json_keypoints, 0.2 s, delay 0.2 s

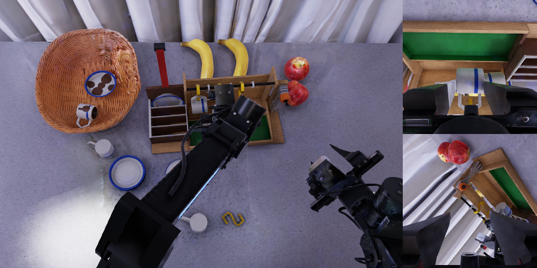R 342 -276 197, 87 14 -47, -44 64 -63, 54. L 497 -76 102, 63 -1 -78, -1 100 -2, 44. Camera 156 18 804, 40 -5 -92, -9 -100 1
{"right": {"points": [237.4, -293.1, 252.9, 358.4, -300.2, 220.1, 325.8, -252.5, 173.5]}, "left": {"points": [421.6, -74.2, 195.1, 496.9, -43.7, 101.2, 497.4, -107.7, 102.7]}}

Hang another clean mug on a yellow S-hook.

{"right": {"points": [236.9, -294.0, 252.1, 357.8, -301.7, 218.7, 324.8, -253.4, 172.0]}, "left": {"points": [423.3, -74.9, 195.6, 499.6, -64.1, 103.1, 500.0, -84.1, 103.2]}}
